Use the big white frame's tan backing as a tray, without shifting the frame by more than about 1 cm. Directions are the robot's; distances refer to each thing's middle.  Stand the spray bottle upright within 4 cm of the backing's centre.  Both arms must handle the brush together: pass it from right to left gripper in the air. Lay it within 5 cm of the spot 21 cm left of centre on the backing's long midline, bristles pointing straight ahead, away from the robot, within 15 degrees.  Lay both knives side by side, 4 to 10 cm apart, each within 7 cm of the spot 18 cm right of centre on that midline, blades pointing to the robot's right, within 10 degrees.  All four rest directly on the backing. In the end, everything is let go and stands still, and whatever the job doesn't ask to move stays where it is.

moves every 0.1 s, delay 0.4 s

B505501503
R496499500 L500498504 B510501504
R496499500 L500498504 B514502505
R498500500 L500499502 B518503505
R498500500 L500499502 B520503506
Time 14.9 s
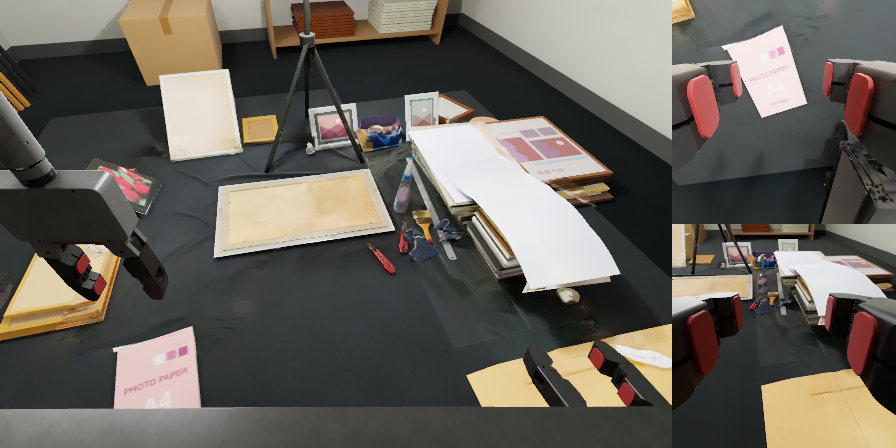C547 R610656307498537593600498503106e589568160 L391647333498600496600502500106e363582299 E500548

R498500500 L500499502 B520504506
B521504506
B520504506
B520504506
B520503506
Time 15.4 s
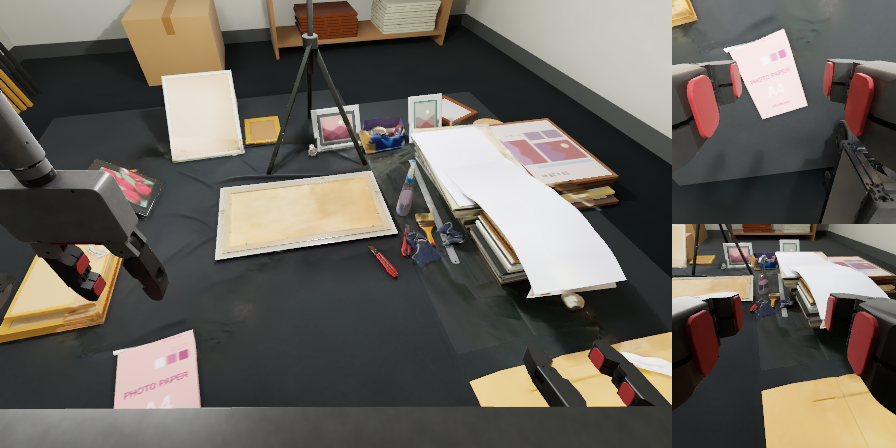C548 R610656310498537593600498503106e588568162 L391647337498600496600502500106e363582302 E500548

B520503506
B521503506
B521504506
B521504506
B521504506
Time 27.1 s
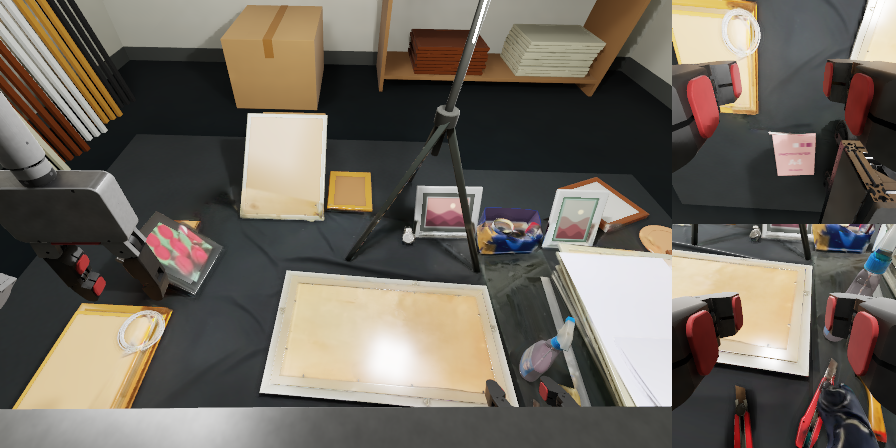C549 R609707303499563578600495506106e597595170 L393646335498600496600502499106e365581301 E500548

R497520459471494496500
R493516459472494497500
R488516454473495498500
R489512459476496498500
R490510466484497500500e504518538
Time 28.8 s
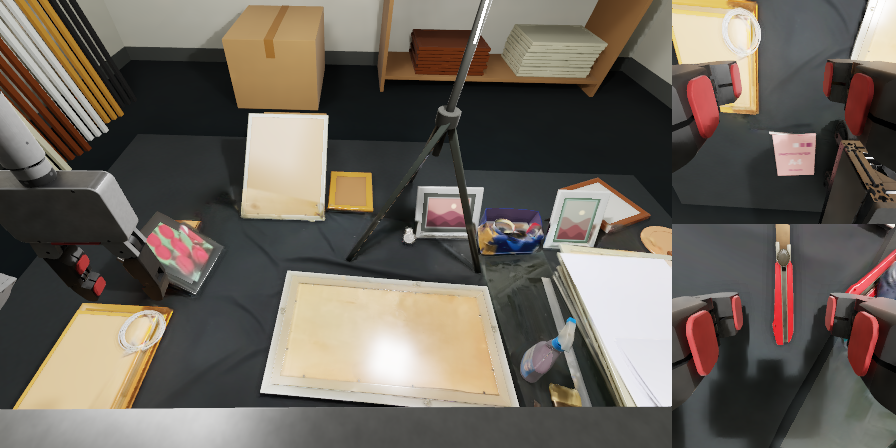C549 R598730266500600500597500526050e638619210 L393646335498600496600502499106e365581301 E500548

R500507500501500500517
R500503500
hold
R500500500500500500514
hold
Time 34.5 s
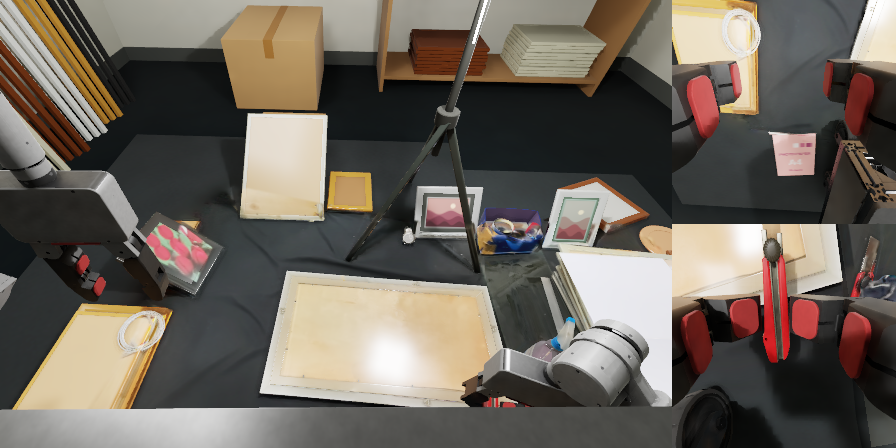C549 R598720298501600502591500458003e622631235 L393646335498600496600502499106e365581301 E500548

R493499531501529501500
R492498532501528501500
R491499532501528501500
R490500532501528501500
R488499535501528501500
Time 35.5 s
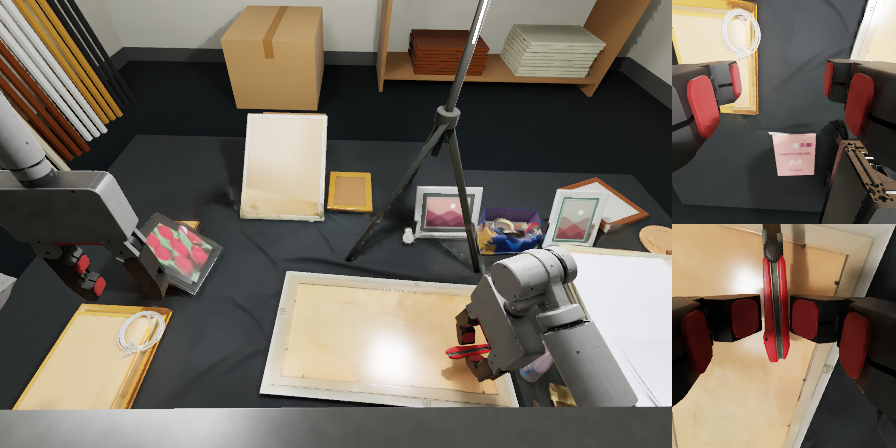C549 R591719333501600504501504400003e596628264 L393646335498600496600502499106e365581301 E500548

R485518536500506500500
R492527519e503488517
R495523508e506495507
R499518501
R501508501
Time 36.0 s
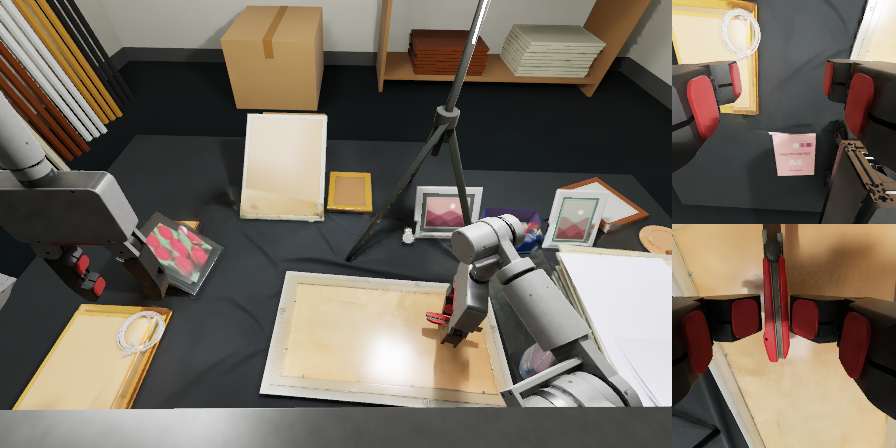C549 R582723353502600505469506405003e591620279 L393646335498600496600502499106e365581301 E500548

R500501502
hold
hold
hold
R500499500501500500540
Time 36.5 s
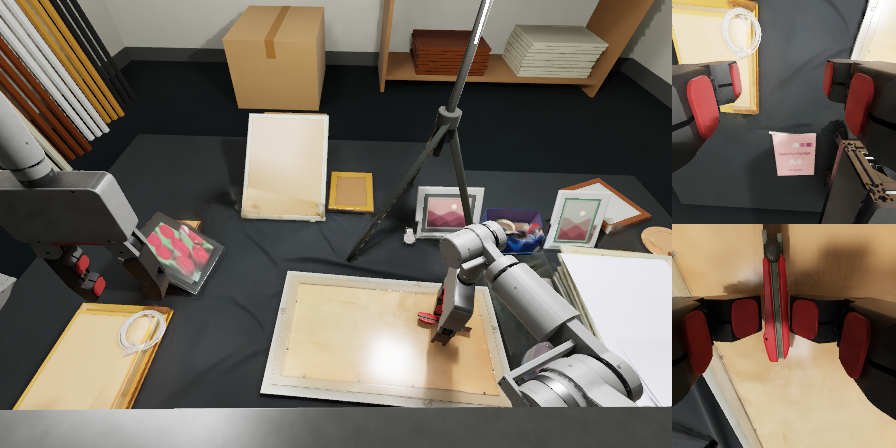C549 R580732356501600504468505405003e591617283 L393646335498600496600502499106e365581301 E500548

R500498500501500500540
R500496500500500500540
R500493499500500500540
R500488499500500500540
R500483499500500500528e509499502
R505477492500499500511e514503497
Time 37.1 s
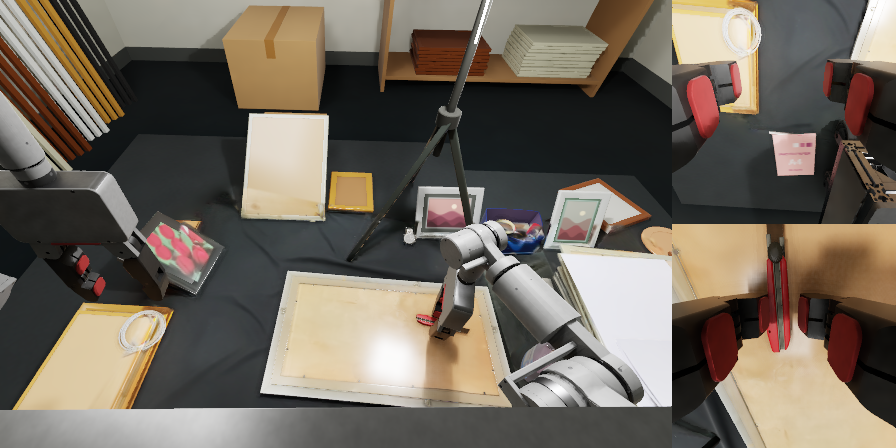C549 R579731357501600506468506405055e592617283 L393646335498600496600502499106e365581301 E500548

R509472486
R518480471499490500500
R526490458499480499500
R528496456498475499500
R527498457498473499500
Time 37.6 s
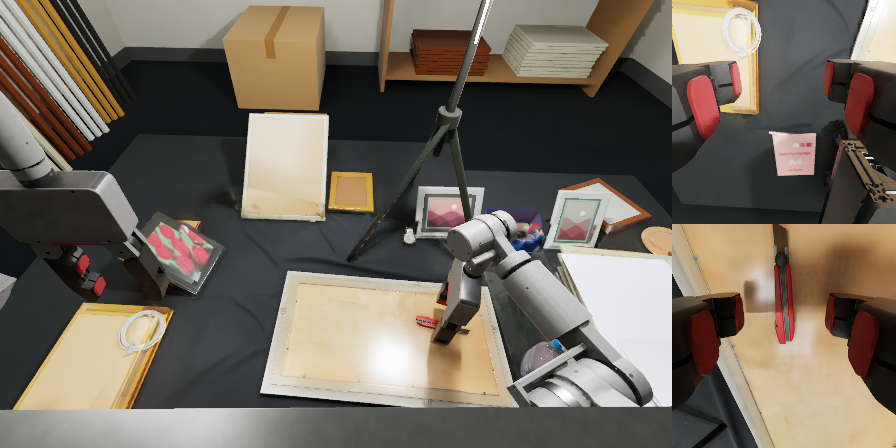C549 R581720354501600506468506405106e597619280 L393646335498600496600502499106e365581301 E500548

R524500459498473499500
R522500463499473499500
R523501464499472499500
R522500466499472500500
R523502464498472500500
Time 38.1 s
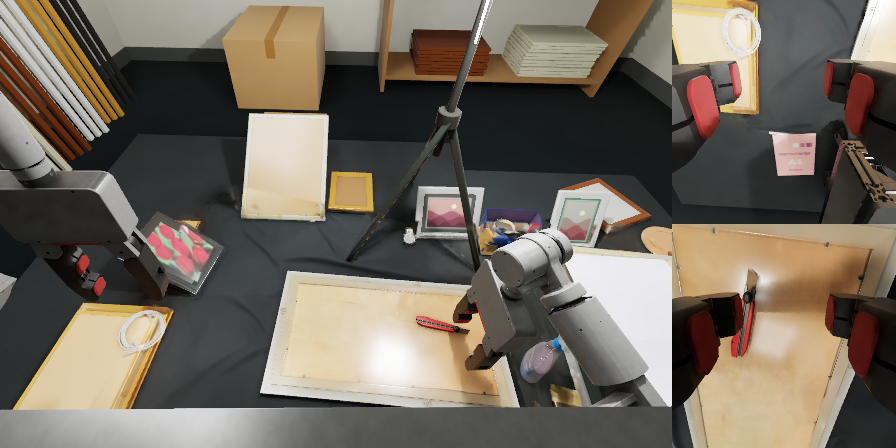C549 R594717336501600504507504400106e608626267 L393646335498600496600502499106e365581301 E500548

R522502464499473500500
R524503461499473500500
R526505458499472500500
R528508455499477500500
R530510452499481500500
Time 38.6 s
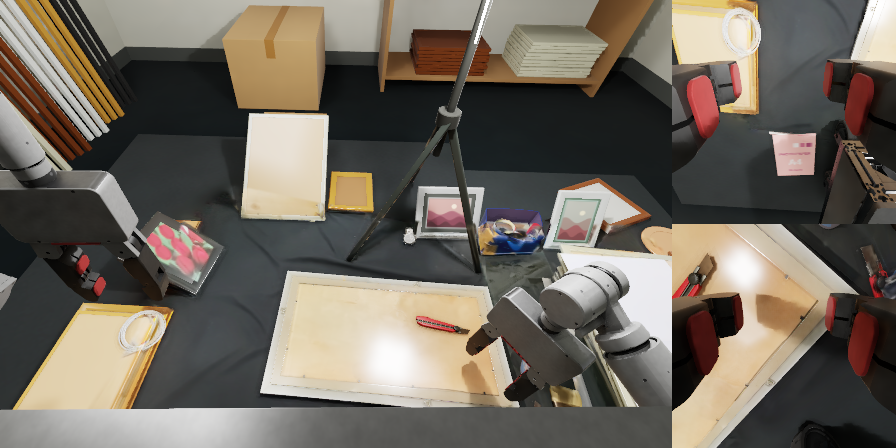C549 R606718318500600502556502417106e624628252 L393646335498600496600502499106e365581301 E500548

R524511459499490500500
R520512467e507491461
R515511475e501494469
R510509482
R504504491
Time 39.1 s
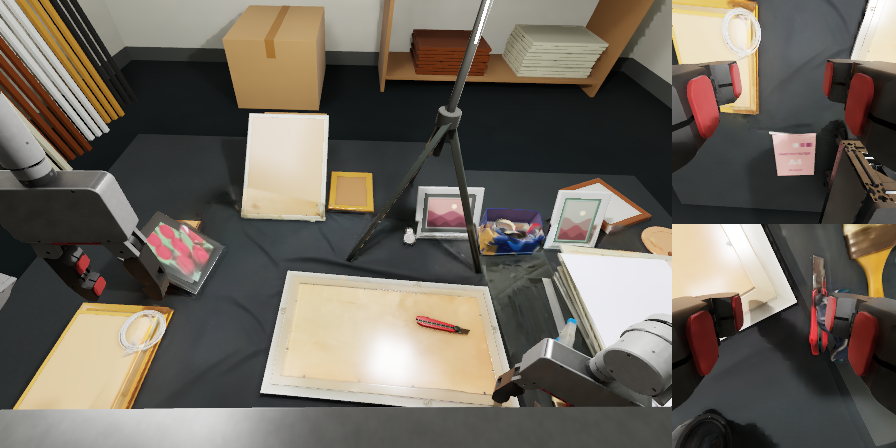C549 R622723293500600500586500448106e641623230 L394646335498600496600502498106e365581301 E500548

R500500497
R500499500
hold
hold
hold
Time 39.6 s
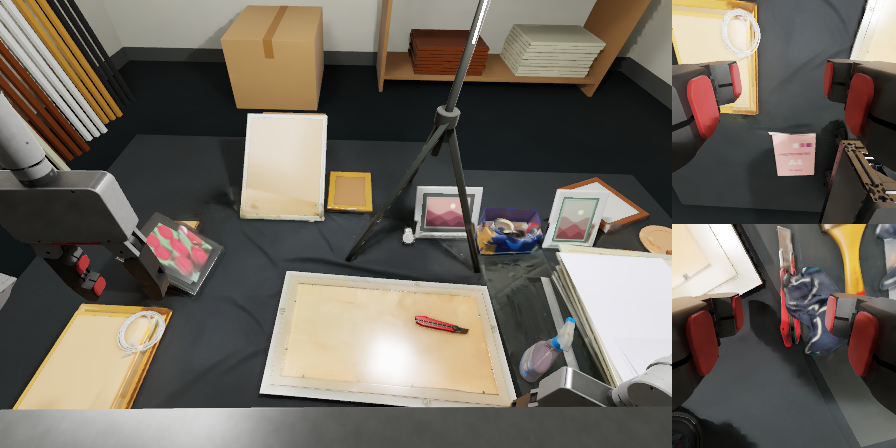C549 R625727286499600499585500448106e643620219 L393646335498600496600502498106e365581301 E500548

R490499493500509500500
R480499488500518500500
R475503485500523500500
R473507484500526500500
R481512488500516499500
R486516492500504500500
R493510497
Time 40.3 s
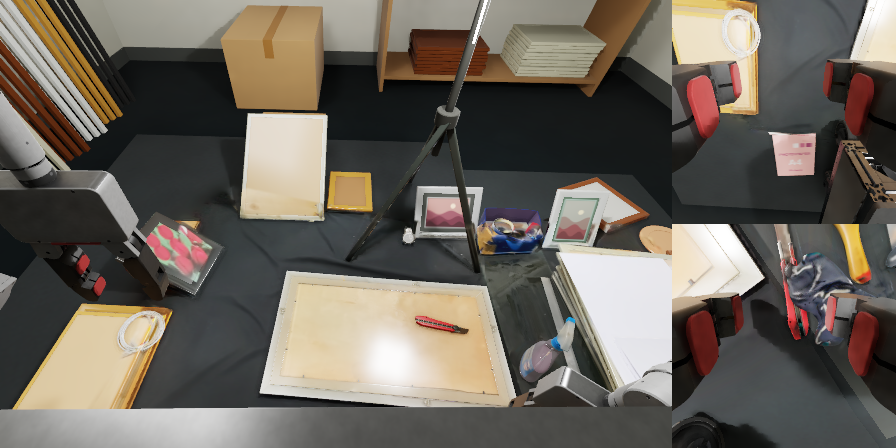C549 R620727283500600501572500430106e638622216 L393646335498600496600502499106e365581301 E500548

R498502499e493501497
Re494501497
hold
hold
hold
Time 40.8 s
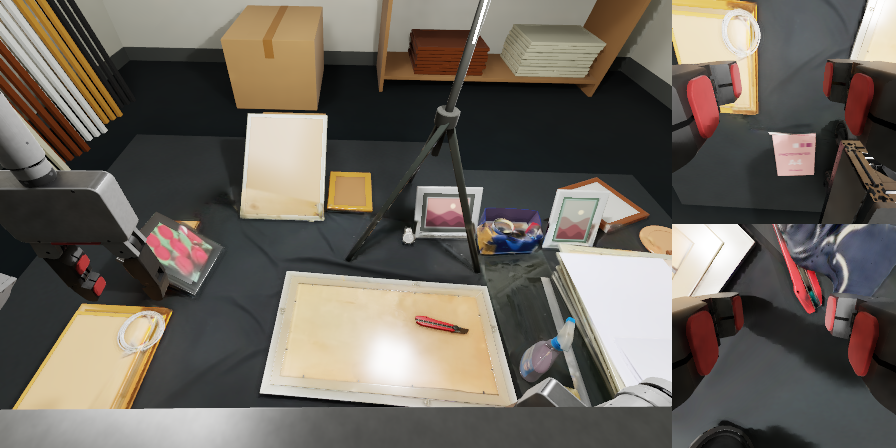C549 R613732278500600500561500421106e630624211 L393646335498600496600502499106e365581301 E500548

R500501500
R499503499
R499503499
R500503500
R500502500
R500502500
R500503500
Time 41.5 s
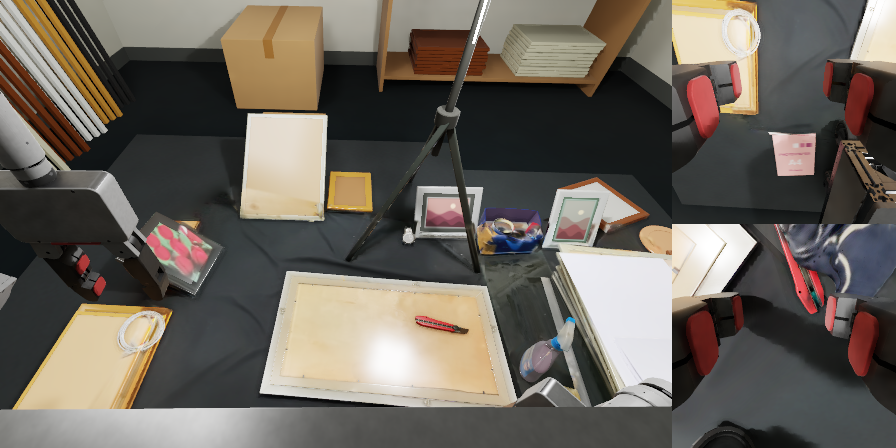C549 R613732278500600500561500421106e628625211 L393646335498600496600502499106e365581301 E500548

R500503500
R500503500
R500502500
R500502500
R500503500e494501497
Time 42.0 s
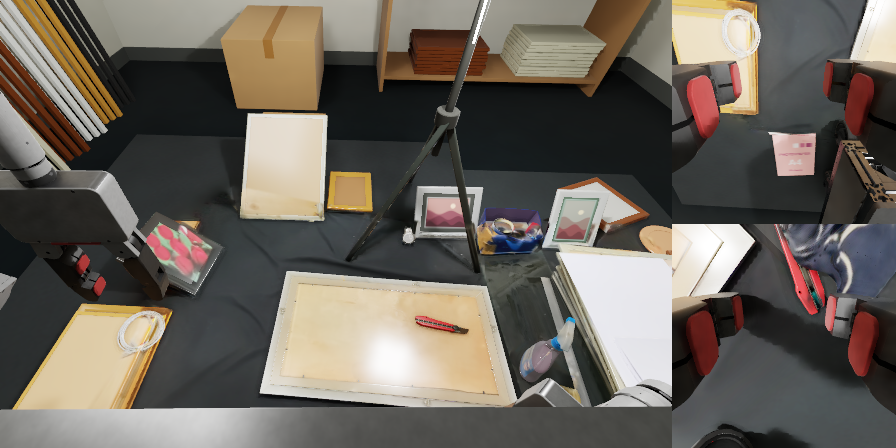C549 R613734278500600500561500421106e628625210 L393646335498600496600502499106e365581301 E500548

R500504500e494501497
R500504500
hold
hold
hold
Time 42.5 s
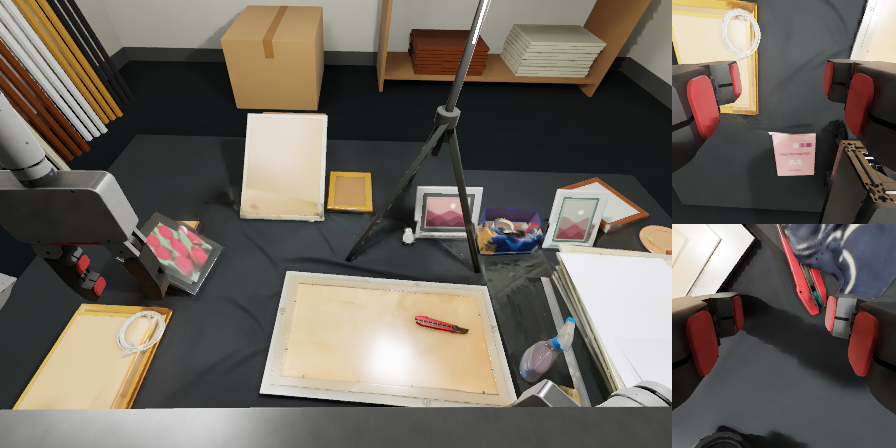C549 R613735278500600500561500421106e627625210 L393646335498600496600502499106e365581301 E500548

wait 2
R498500501500500500460
R496500500500500500460
R496501500
R496501500500500500490
R495501500500500500488
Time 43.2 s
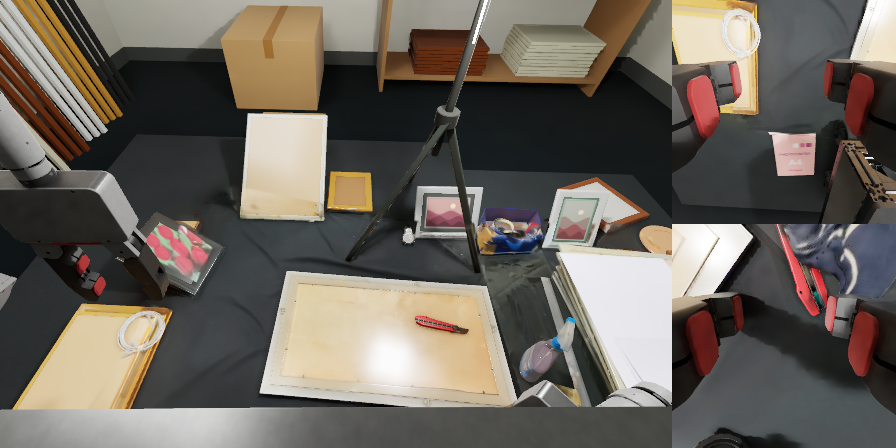C549 R613736278500600500561500421052e626625210 L393646335498600496600502499106e365581301 E500548

R496501500500500500516
R498500500
hold
R500500501500500500511
hold
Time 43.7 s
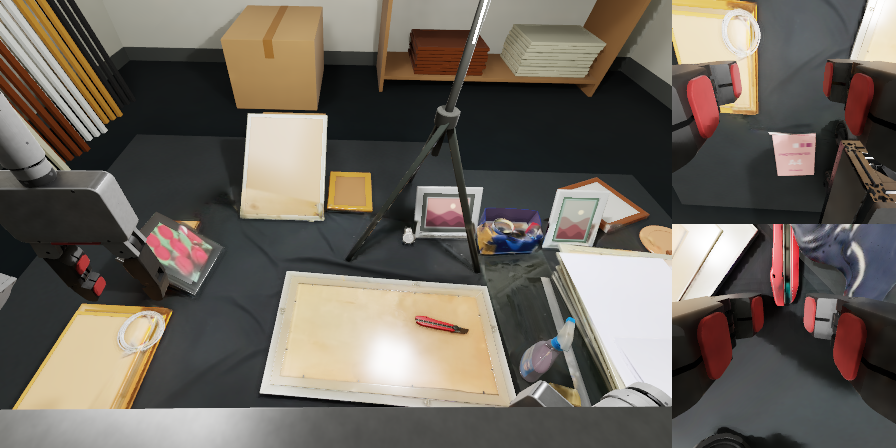C549 R611737278500600500562500421057e625626210 L393646335498600496600502499106e365581301 E500548

hold
R500500500500500500511
R500500500500500500505
hold
R500500500500500500511
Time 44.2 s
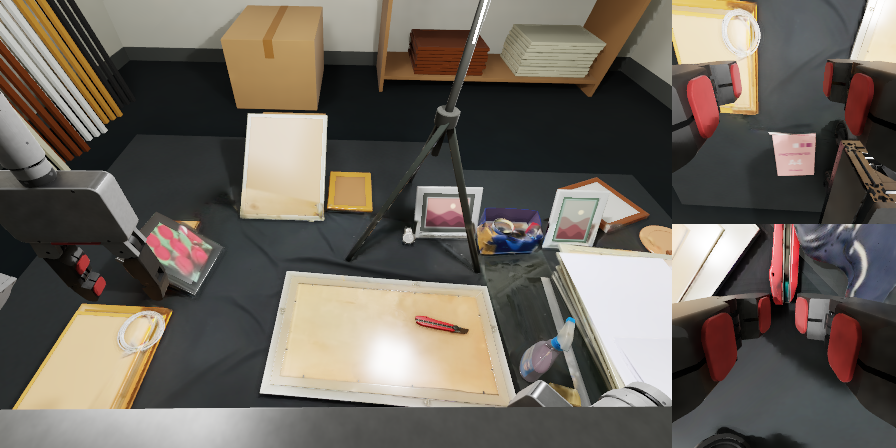C549 R611737278500600500562500421048e625626210 L393646335498600496600502499106e365581301 E500548

hold
hold
R500500500500500500511
hold
hold
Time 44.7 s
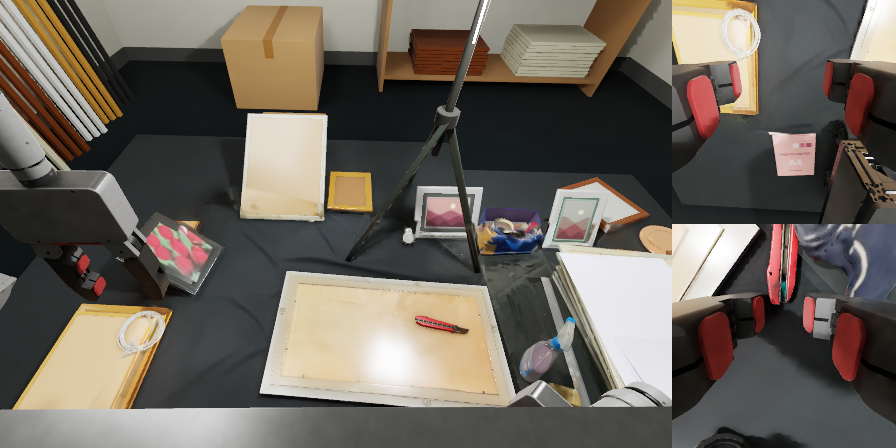C549 R611737278500600500562500421042e625626210 L393646335498600496600502499106e365581301 E500548

R500500500500500500510
hold
hold
R500499500500500500512
R500499499500500500506
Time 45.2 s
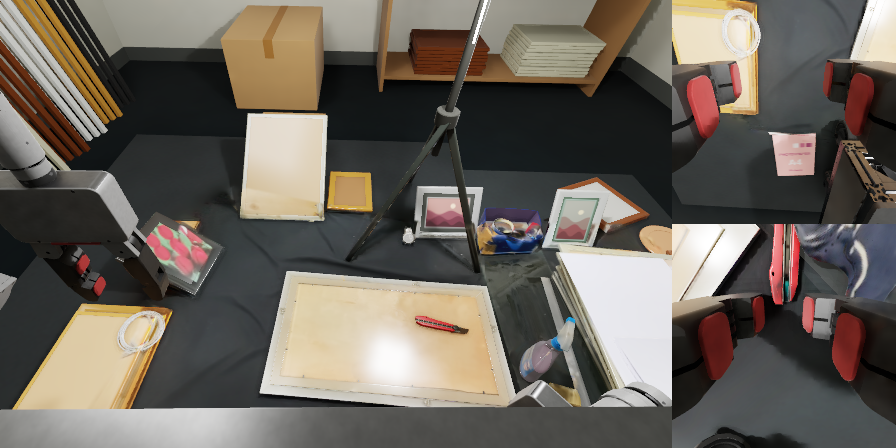C549 R611737279500600500562500421058e625626210 L393646335498600496600502499106e365581301 E500548

R500500500
R500500501500500500510
R500500499500500500506
hold
R500500500500500500510
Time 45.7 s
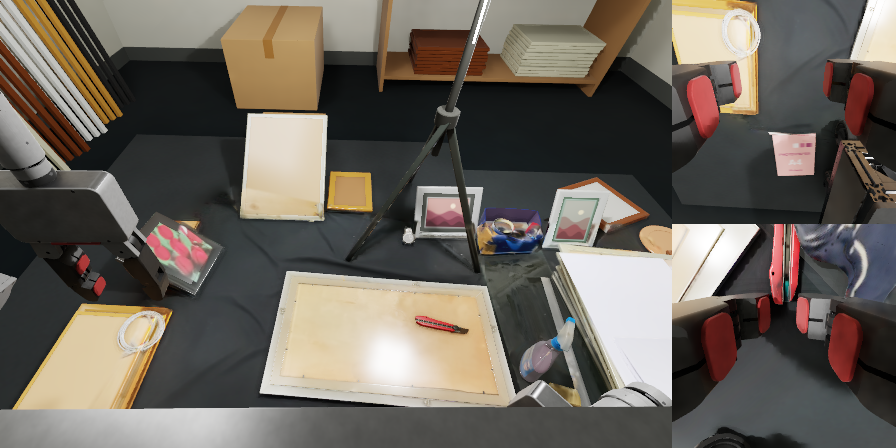C549 R611737278500600500562500421049e625626210 L393646335498600496600502499106e365581301 E500548

hold
hold
R500500500500500500509
R500500500500500500508
hold
